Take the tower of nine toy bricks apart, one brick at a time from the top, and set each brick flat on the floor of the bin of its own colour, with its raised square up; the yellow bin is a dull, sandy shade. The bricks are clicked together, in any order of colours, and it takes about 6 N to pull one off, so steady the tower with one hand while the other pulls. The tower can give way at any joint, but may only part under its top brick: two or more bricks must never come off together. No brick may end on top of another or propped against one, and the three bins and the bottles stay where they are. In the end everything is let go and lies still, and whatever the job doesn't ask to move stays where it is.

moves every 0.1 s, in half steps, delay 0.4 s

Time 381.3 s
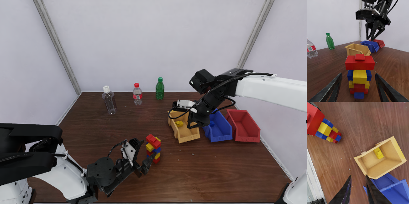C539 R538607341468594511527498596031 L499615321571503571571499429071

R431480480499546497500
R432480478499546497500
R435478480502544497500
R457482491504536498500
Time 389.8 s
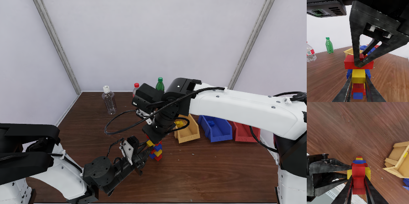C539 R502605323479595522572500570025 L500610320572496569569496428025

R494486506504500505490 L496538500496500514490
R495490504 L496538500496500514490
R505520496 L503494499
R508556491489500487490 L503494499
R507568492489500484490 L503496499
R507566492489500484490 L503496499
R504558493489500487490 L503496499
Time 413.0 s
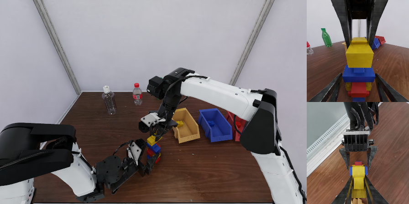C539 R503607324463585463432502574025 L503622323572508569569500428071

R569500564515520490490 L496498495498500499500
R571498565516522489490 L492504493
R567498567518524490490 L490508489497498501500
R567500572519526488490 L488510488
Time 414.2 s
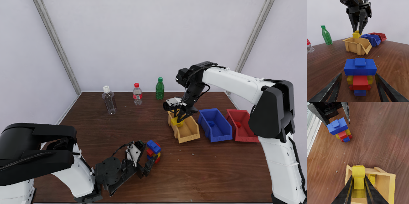C539 R529612352463590480463506593025 L501625323571511569570502428071

R524498530513508494490 L498498492
R519498523513504494490 L497498494
R517498522512504495490 L497496494
R518500520510504494490 L497496494
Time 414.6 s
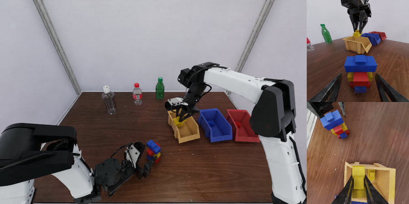C539 R532614355464591482467506594025 L500626322571513569569502428071

R522502522510504494490 L498496496
R522504522511506493490
R518504520511504493490
R514504515509502493490
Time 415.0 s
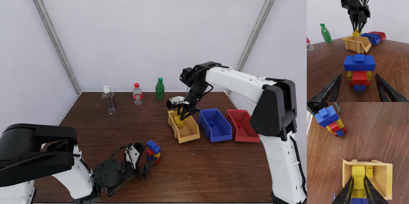C539 R534614357464592484470505595025 L500626321571513569569501428071

R512500512509500493490
R510498511509500493490
R510498511509500493490
R510498511508500495490
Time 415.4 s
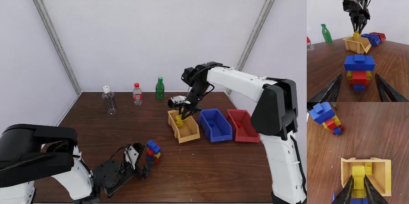C539 R536614359464592486472504596025 L500625321571512569570500428071

R507498509508500495490
R505496508506500497490
R502496504
R501494503
R500494500
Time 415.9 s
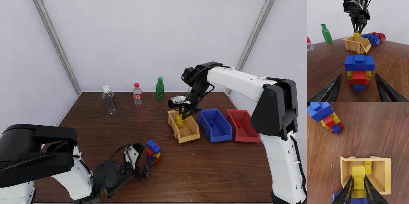C539 R537615360466593487473503596025 L500625321571512569570500428071

R499494497
R499494497
R499496497
hold
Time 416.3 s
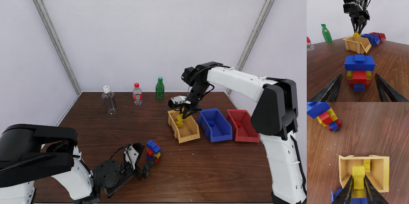C539 R537615361467594489473502596025 L500625321571512569570500428071

R499504497
R499504497
R499504497
hold
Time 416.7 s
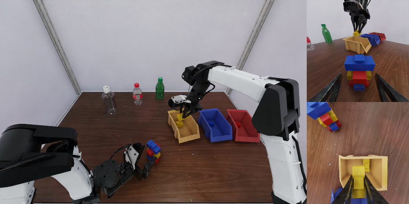C539 R537614361467594490473500596025 L500625321571512569570500428071

hold
R499520497499500502509
R500536496
R499556497
R495558504505500503500
R493556512509500505500
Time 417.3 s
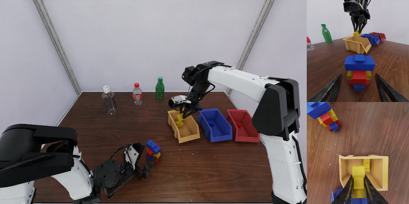C539 R537614361467594490473501596025 L500625321571512569570500428071

R490550517509500505500
R488528521510500506500
R489520519509500505500
R492522514505500503500
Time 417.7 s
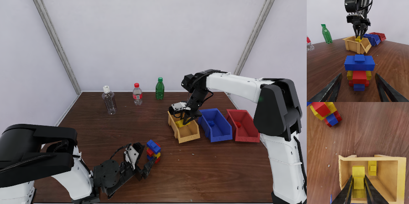C539 R539624358469594486473505596026 L500625321571512569570500428071

R493528508
R493532508
R496534507
R495528504
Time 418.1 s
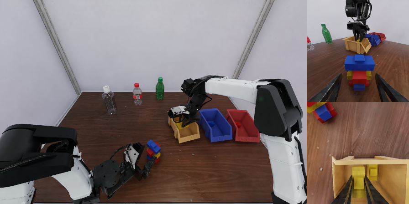C539 R538629360467594489473502596026 L500625321571512569570500428071

R497530505
R498534503
R498538503
R499542502
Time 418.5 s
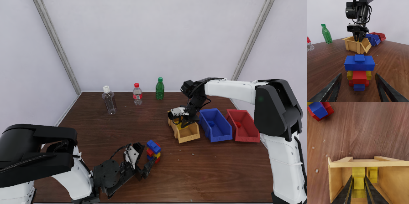C539 R538632360467594491473500596026 L500625321571512569570500428071

R499540502
R500538500
R500534500
R500534500
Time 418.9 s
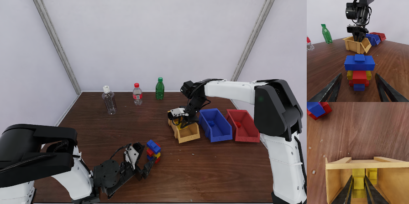C539 R538633361466594492473498596026 L500625321571512569570500428071

R501532498495500497500
R501532498495500497500
R501530498495500497500
R502524497
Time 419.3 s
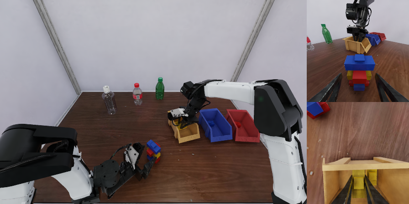C539 R537634361466594493473497596026 L500625321571512569570500428071

R501512498
hold
R499496502
R499496502
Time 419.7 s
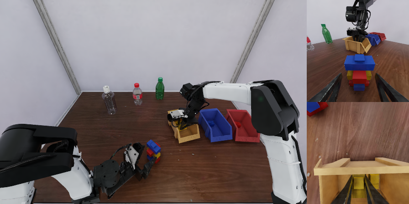C539 R537637361466594491473499596026 L500625321571512569570500428071

R499496502
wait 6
R500496500500500500514
R499496502500500500505
R497486505502500501500
R496476507505500503495
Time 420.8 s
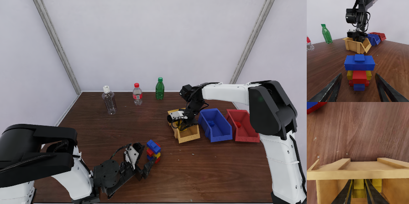C539 R538638361467594490473500596026 L500625321571512569570500428071

R494454510510500506500
R494434510514500508500
R497398501514500508500
R501364491514500508500
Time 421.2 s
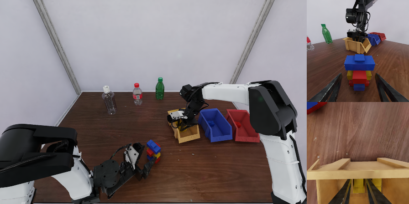C539 R537638361467594491473500596031 L500625321571512569570500428071

R496356479512506507500
R492368467509512505500
R482400452502524501500
R468426444497534501500
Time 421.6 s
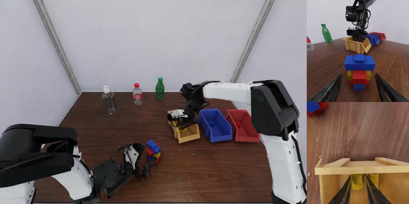C539 R537634361466594492473498596031 L500625321571512569570500428071

R453444438496546500500
R448456435496554500500
R447466436496562500500
R444472446497566501500
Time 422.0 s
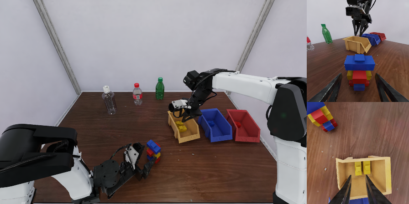C539 R536617359463593499479493597031 L500625321571512569570500428071

R445474451499570502500
R446472454501572503500
R446470454502572504500
R446466454502572504500
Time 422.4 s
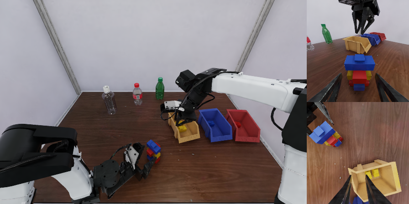C539 R527612347465594502499497600031 L500625321571512569570500428071

R447468457504572505500
R449468461504568505500
R463466480505554508500
R469472489505546508500
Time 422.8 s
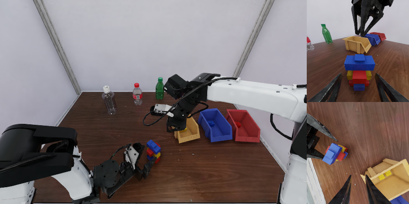C539 R517611338469595509526499596031 L500625321571512569570500428071

R477488491502542504500
R477498489503538502500
R471502483504532500500
R474508485503526499500
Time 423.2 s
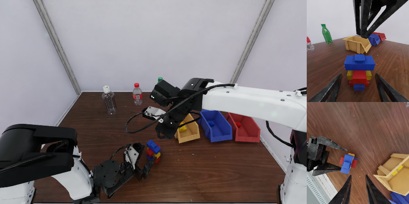C539 R509608329472595516549500587031 L500625321571512569570500428071

R480508495503522499500
R484506500504520500500
R486504501504516500500
R483504497506514501500
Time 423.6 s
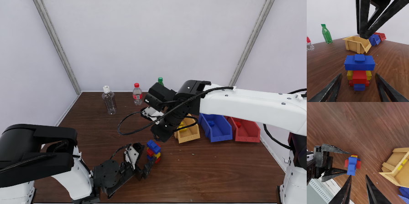C539 R506608326474595519562501579031 L500625321571512569570500428071

R481504496506514501500
R483504497506512501500
R486502504506510501500
R489500507506508501500
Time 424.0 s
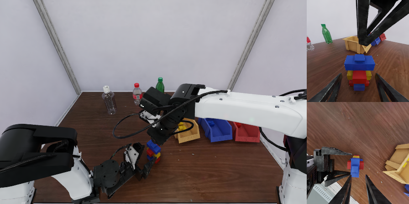C539 R504610325476595520568501574031 L500625321571512569570500428071

R489496510506506501500
R490496508506504501500
R490494508506504501500
R493496508506502501500
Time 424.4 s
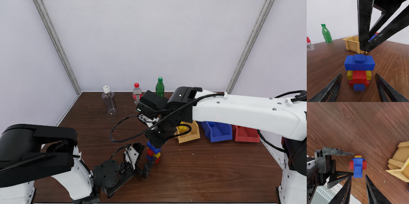C539 R503611323477595521570501571031 L500625321571512569570500428071

R494496506506502501500
R495498504
R494498503
R494500503
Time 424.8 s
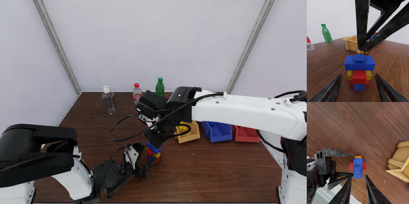C539 R503611323477595522571501570031 L500625321571512569570500428071

R495500501
R496500502
hold
hold
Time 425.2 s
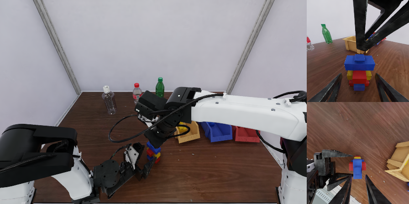C539 R503610324478595524572499570031 L500625321571512569570500428071

hold
hold
hold
R500512500510500511510 L500500500500500500460
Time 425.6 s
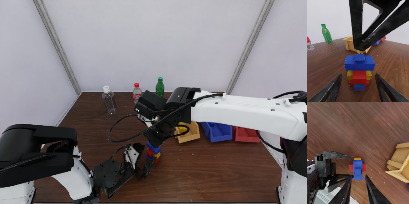C539 R502610324477594524572500570031 L500625321571512569570500428071

R497524501522500522510 L500500500500498500460
R500534500528500528507 L500500500500498500460
R491508504531500534500 L500500500500500500467
R472478516532500540500 L499500502500500500473
R470470519530500536500 L501500503500500500475
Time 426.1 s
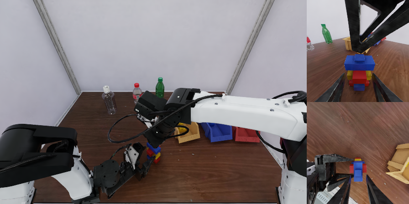C539 R502613324476594526572499570037 L500625321571512569570500428045

R478476517523500528500 L501500503500500500475
R486482512517500519500 L501500503500500500475
R490486508512500514500
R494488506509500512500
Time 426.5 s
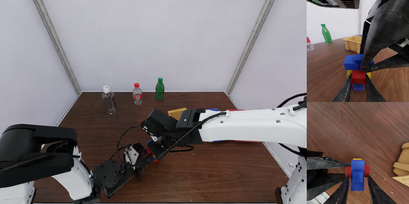C539 R503621323469589534571498570041 L500625321571512569570500428026

R501492503507500509500
R504490500504498505500
R508490498
R508490498
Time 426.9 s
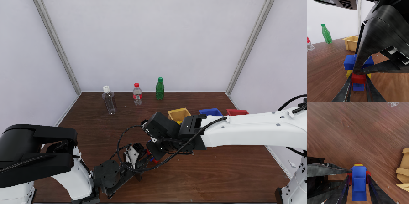C539 R501622325462584540572499569041 L500625321571512569570500428026

R508490498
R508490498
R508490498
R508490498
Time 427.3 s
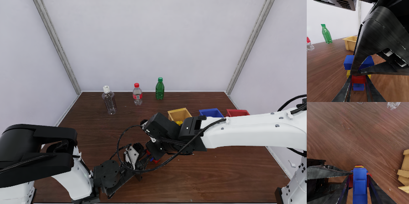C539 R500622325460582541572500569041 L500625321571512569570500428026

R503492499
R502494501
hold
hold
hold
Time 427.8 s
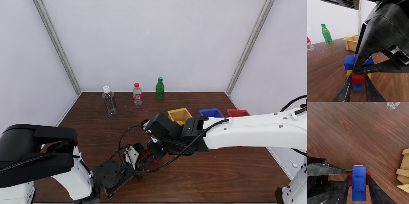C539 R501621325460582541572500570041 L500625321571512569570500428026

R499498502502502501460
R501498503502502501460
R501498503500502500476
R499498502500502500476
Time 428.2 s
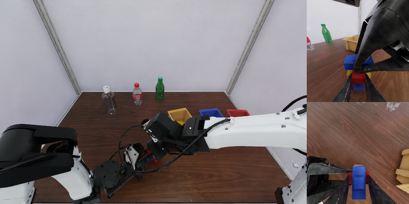C539 R501621325460582541571500570041 L500625321571512569570500428026

R499490502499500502476
R499482502
R499470502
R498460499
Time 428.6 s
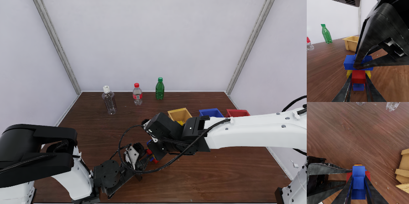C539 R501621325460582542571499570026 L500625321571512569570500428026

R497446501
R495434501
R491438504 L493504500
R489444503503500506490 L493510500
R489450503502500508490 L492514502498496508490
R488452505504500509490 L490516501498496508490
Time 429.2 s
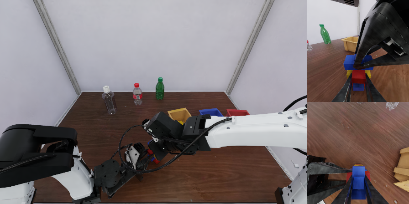C539 R502620324462583541571498570026 L501624320572511568569499427025

R490452506504500509490 L490518501498496508490
R490452506504500509490 L492516502498496508490
R490454506504500509490 L491518504498496508490
R490458506504500509490 L491520504497496510490
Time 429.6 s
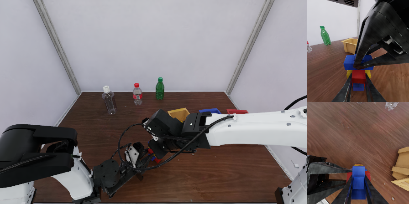C539 R503619324463584540571498570026 L501623320573509568568498427025

R490464506504500509490 L492522502497498510490
R488472505504500509490 L492528502496498511490
R488478505504500509490 L490534501496498511490
R488482505502500508490 L490536501496498514490
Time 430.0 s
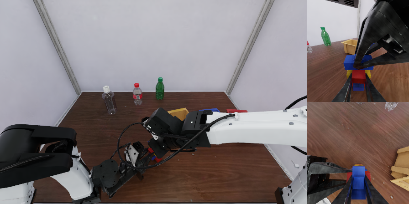C539 R503617324463584540571498570026 L501621320573507568568497427025

R488484505502500508490 L490538501496498514490
R488486505503500506490 L490540501495498516490
R489488503503500506490 L490542501495498516490
R492498502 L493536500495500513490
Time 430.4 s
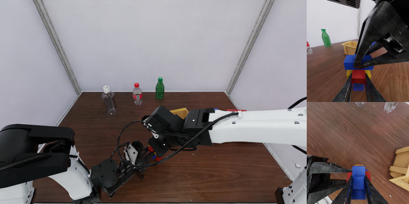C539 R503615324462583540571498570026 L502620320573505568568496427025

R508548498495500488490 L507494500
R518590492489500475490 L505496499
R521594492487500474490 L505496499
R521586492489500475490 L505496499
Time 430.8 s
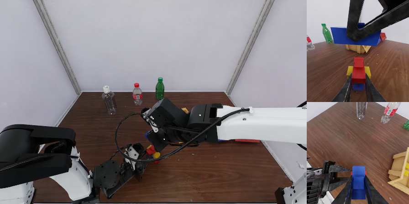C539 R499604325453576544571503570025 L499625320571513570570500429026

R521564492491500481490 L505496499
R514534492495500488490 L505498499
R506508497 L505496499
L505496499
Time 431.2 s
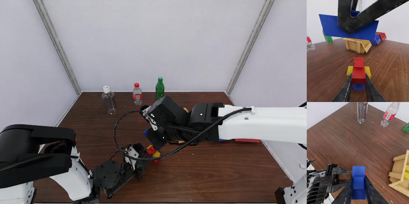C539 R499606326454577544571503570025 L499625320571513570570500429025

L504496500
L504496500
L504496500
L504496500
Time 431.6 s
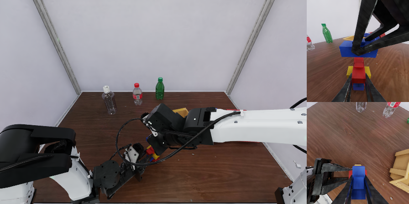C539 R501613325460581542571500570025 L499625320571513570570500429025

L503498499
L503498499
L503498499
L503496499
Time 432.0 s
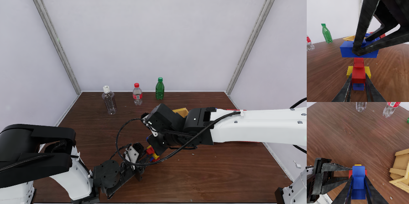C539 R501613325460581542571499570025 L500625321571513570570500429025

L502498497
L502498497
R514496504500498500490 L501498498501500498540
R531494507498494499490 L501498498501500498540
R556492515498488496490 L501496498501500498540
R575480523498480499490 L505474499503500490510
R580470529497474501490 L505462499505500487506
R577470527497466501490 L504462500505500487500
R569478525497462498490 L509468505505500487500
